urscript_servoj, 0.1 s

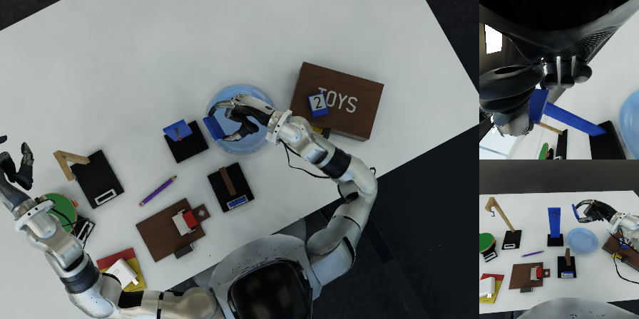R joints -30 -48 23 -12 25 21 17, 333 -45 219, -9 96 -26, -99 -11 -3, 52, tips -10 -59 139, -11 -125 136, 5 -76 88, 19 -80 86, 30 -85 75. L joints -67 73 -23 22 -38 41 -3, 423 305 414, 78 -59 -22, 63 73 26, 26, tips -2 77 134, -4 117 134, 7 79 84, 22 81 85, 36 82 77. Camera 183 -22 1339, 6 -3 -100, -40 -92 0
servoj([-0.5245, -0.8371, 0.4090, -0.2069, 0.4391, 0.3641, 0.2949]) # right
rq_move(97) # right
set_thumb([-0.010, -0.059, 0.139]) # right
set_index([-0.011, -0.125, 0.136]) # right
set_middle([0.005, -0.076, 0.088]) # right
set_ring([0.019, -0.080, 0.086]) # right
set_little([0.030, -0.085, 0.075]) # right
servoj([-1.1662, 1.2807, -0.4021, 0.3907, -0.6552, 0.7144, -0.0479]) # left
rq_move(176) # left
set_thumb([-0.002, 0.077, 0.134]) # left
set_index([-0.004, 0.117, 0.134]) # left
set_middle([0.007, 0.079, 0.084]) # left
set_ring([0.022, 0.081, 0.085]) # left
set_little([0.036, 0.082, 0.077]) # left

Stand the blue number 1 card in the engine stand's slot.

rq_move(233) # right
servoj([-1.2233, 1.2469, -0.4758, 0.3417, -0.5513, 0.6058, -0.0835]) # left
rq_move(164) # left
set_index([-0.004, 0.116, 0.134]) # left
